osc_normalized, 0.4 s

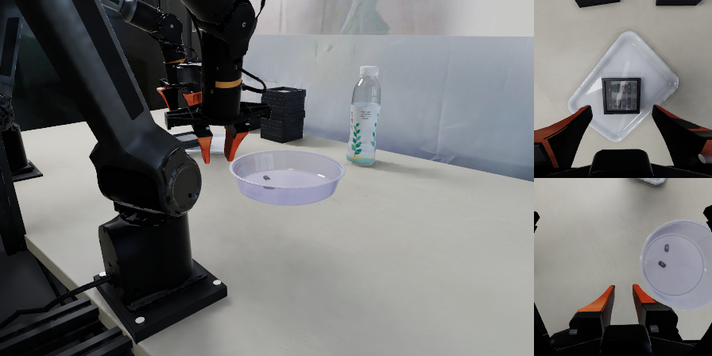R 193 -176 106, 15 31 -94, 92 -40 1, 33. L 395 190 94, 13 -1 -99, -6 -100 1, 99. Camera -194 -637 289, 69 63 -36, 67 -74 0

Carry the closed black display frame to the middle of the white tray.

[0.000, 0.000, 0.000, 0.000, 0.000, 0.000, 0.32, 0.006, -0.002, 0.002, 0.000, 0.000, 0.000, -1.00]
